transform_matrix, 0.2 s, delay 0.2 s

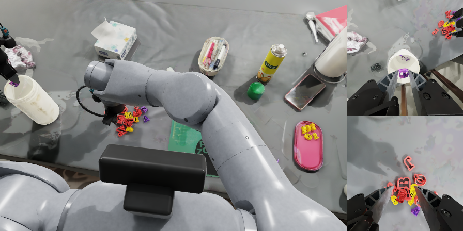R 366 215 40, 2 6 -100, 98 -21 1, 46. L 362 502 228, 0 -1 -100, -53 -85 1, 24. Camera 5 -28 864, 42 5 -90, 12 -99 0
right matrix: 0.208 0.978 0.022 0.366 0.976 -0.209 0.057 0.215 0.060 0.010 -0.998 0.040; gripper: 0.046
left matrix: 0.850 -0.526 0.000 0.362 -0.526 -0.850 -0.007 0.502 0.003 0.006 -1.000 0.228; gripper: 0.024

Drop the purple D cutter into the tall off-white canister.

right matrix: 0.207 0.978 0.021 0.365 0.976 -0.208 0.056 0.216 0.059 0.009 -0.998 0.025; gripper: 0.047
left matrix: 0.850 -0.526 0.000 0.362 -0.526 -0.850 -0.006 0.502 0.003 0.005 -1.000 0.216; gripper: 0.022
